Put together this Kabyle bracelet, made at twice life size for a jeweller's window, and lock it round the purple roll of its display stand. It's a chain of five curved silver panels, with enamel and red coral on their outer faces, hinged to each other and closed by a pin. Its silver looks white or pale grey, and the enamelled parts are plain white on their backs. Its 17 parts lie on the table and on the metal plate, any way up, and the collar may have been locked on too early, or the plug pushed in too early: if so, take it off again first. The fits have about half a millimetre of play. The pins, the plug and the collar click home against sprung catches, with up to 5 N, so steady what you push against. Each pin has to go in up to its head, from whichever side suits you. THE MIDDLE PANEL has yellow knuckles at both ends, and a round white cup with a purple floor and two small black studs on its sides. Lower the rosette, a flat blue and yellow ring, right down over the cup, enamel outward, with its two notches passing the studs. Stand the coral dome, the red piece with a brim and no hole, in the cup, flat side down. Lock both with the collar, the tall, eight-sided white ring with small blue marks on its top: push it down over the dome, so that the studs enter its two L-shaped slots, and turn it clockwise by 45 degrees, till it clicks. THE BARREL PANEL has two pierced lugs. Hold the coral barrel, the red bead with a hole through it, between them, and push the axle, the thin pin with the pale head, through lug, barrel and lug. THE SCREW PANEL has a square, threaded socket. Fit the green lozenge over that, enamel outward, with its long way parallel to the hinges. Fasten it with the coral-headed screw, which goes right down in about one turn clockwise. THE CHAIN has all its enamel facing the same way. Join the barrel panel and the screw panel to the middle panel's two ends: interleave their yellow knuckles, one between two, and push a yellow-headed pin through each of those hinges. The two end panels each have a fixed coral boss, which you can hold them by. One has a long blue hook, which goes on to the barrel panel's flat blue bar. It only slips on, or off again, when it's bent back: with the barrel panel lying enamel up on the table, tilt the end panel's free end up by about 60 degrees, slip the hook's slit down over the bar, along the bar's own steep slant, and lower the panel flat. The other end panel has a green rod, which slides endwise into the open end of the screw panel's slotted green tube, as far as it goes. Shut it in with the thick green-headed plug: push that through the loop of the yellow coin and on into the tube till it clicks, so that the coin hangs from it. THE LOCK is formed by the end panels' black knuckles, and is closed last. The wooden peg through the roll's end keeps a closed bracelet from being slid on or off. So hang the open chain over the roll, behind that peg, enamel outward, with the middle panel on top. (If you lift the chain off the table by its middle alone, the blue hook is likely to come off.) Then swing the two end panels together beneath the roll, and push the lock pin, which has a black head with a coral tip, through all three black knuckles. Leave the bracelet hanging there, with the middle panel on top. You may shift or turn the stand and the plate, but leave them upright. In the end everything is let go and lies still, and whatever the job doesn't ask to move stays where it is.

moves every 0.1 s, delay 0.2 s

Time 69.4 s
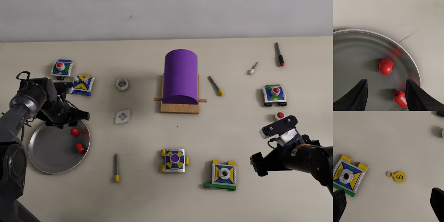C565 R562677304487593535594499535099 L418707335500600500600500494043

L500522499500503501500
L500512499
L499506498
L499503497
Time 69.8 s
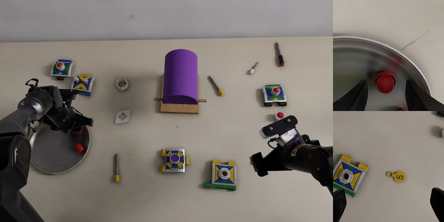C565 R562677304487593535594499535099 L418715335500600500600500491043

L499503497
L499503497500502500460
L500502497500502500460
L500502497500502500471
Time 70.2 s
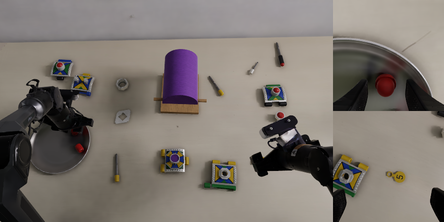C565 R562677304487593535594499535099 L418715335500600500600500491029

L500501498500501500481
L500501498500501500481
L500501498499500500481
L500490498
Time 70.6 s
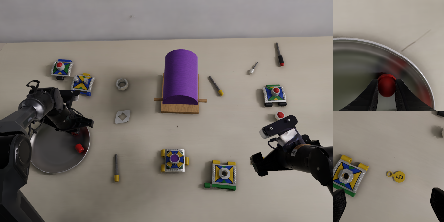C565 R562677304487593535594499535099 L418715335500600501599500490020

L500478498
L500469499
L500460502
L499468505
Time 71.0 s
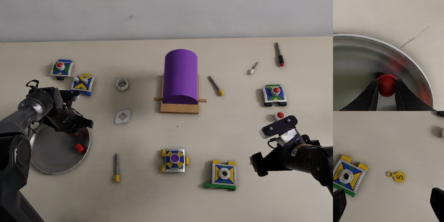C565 R562677304487593535594499535099 L418712333500600499599500489020

L499478505
L499487505
L499489506
L499490506
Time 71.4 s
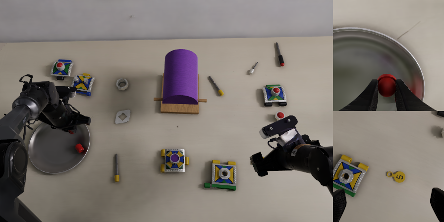C565 R562677304487593535594499535099 L418707333500600498599499489020

L499490506
L499491505
L499494503
L500497501
